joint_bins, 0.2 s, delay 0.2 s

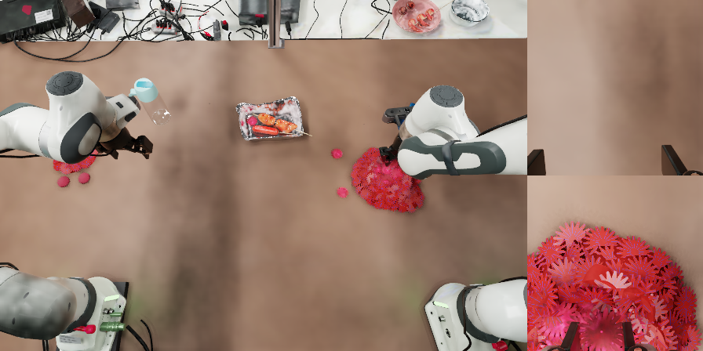R joints 0 8 18 -144 -5 151 15, 433 -374 81, -2 0 -100, 11 -99 0, 34. L joints -14 -13 -2 -151 0 138 -17, 400 416 181, 0 0 -100, 1 -100 0, 87. Camera -2 4 1070, 36 3 -93, 2 -100 -2

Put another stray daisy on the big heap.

128 129 127 128 127 129 129 1 128 128 128 128 128 128 128 255
